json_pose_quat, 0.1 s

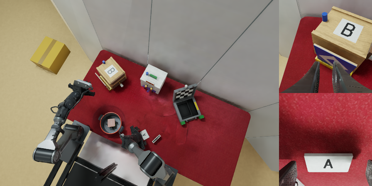R 150 -82 29, 33 -23 -92, 58 81 1, 80. L 289 346 235, 81 8 -57, 9 -100 -1, 14. Camera 99 -110 1290, 24 13 -96, 42 -91 -1
{"right": {"position": [0.150, -0.082, 0.029], "rotation": [0.194, 0.300, 0.932, -0.058], "gripper": 0.080}, "left": {"position": [0.289, 0.346, 0.235], "rotation": [0.023, -0.886, -0.040, -0.461], "gripper": 0.014}}

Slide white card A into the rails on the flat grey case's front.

{"right": {"position": [0.155, -0.089, 0.015], "rotation": [0.196, 0.313, 0.927, -0.058], "gripper": 0.079}, "left": {"position": [0.289, 0.347, 0.235], "rotation": [0.024, -0.886, -0.039, -0.461]}}
